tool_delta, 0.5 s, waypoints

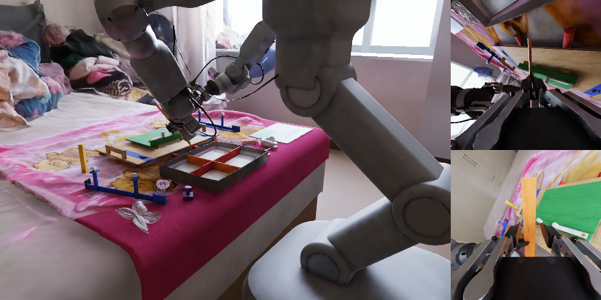R -188 325 1332, -77 49 -40, 4 67 74, 44. L -174 369 1277, -13 51 85, -77 49 -41, 3. Camera 466, 0 33 94, 100 0 0

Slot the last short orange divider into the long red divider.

R400539379456475518526 L559428434462527494497
